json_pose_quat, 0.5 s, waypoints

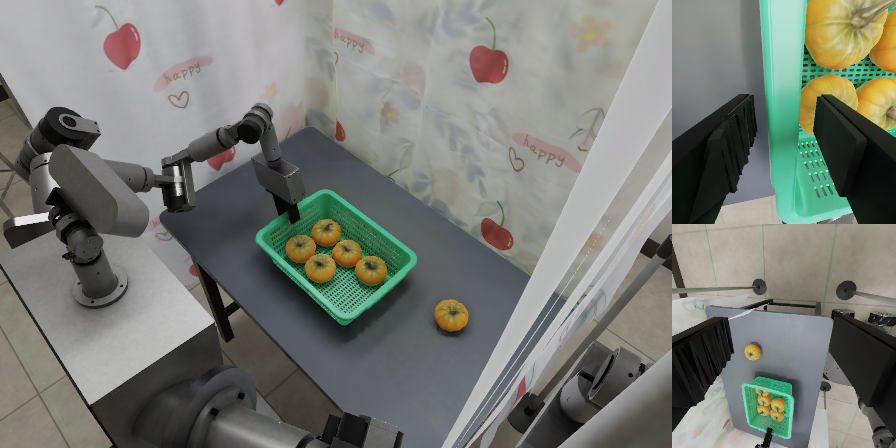R 282 -519 398, 28 0 -96, -96 -4 -28, 72. L 427 227 102, 1 -20 -98, 0 -98 20, 40. Camera -75 -477 1065, 45 47 -76, 72 -69 0
{"right": {"position": [0.282, -0.519, 0.398], "rotation": [0.097, -0.713, 0.687, -0.103], "gripper": 0.072}, "left": {"position": [0.427, 0.227, 0.102], "rotation": [0.100, 0.995, -0.002, 0.003], "gripper": 0.040}}

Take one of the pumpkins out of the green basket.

{"right": {"position": [0.282, -0.518, 0.398]}, "left": {"position": [0.426, 0.238, 0.146], "rotation": [0.099, 0.995, -0.001, 0.002], "gripper": 0.046}}
